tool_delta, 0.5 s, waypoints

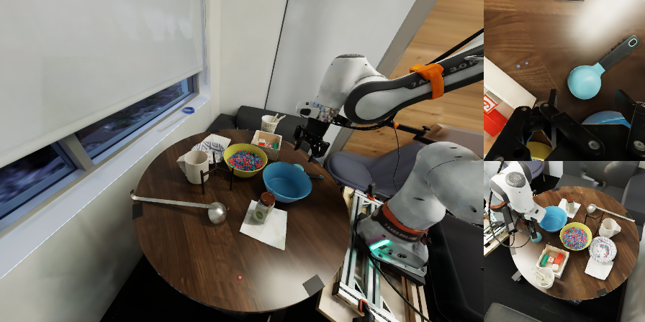R 297 379 514, 1 100 2, 47 1 -88, 77. Camera 468, 8 65 76, 99 -12 0

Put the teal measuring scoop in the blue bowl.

R488512526499498493501
